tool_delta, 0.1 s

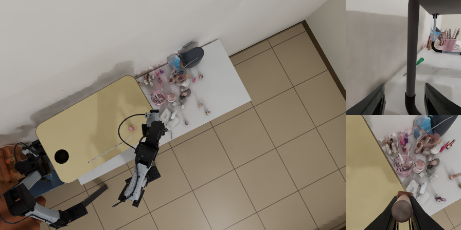R -81 1124 82, 0 75 66, 100 -2 2, 15. L -708 1342 -18, 58 -4 81, 81 -1 -58, 49. Camera 1466, 1 100 9, 100 -1 0

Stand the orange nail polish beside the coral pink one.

R503457469505502495485 L500500500500500500501
